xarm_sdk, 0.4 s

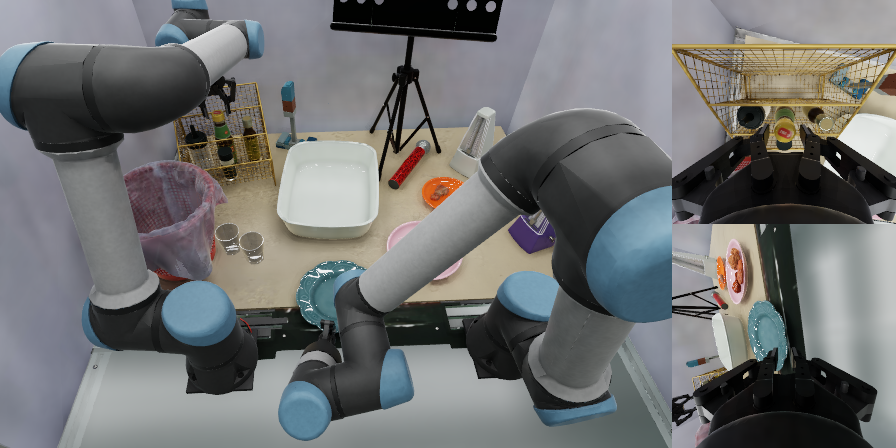R 8 74 64, 72 -14 -68, -67 13 -73, 22. L 628 364 226, 0 0 -100, 19 -98 0, 48. Camera -386 72 867, 67 -3 -75, -5 -100 -1
right.set_servo_cartesian([7.7, 73.6, 64.4, -133.2, 0.0, -101.0])
right.set_gripper_position(222)
left.set_servo_cartesian([627.7, 364.2, 226.1, -179.8, 0.2, 11.1])
left.set_gripper_position(476)

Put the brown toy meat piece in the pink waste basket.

right.set_gripper_position(221)
left.set_servo_cartesian([585.4, 330.1, 300.0, -179.8, 0.0, 3.0])
left.set_gripper_position(549)
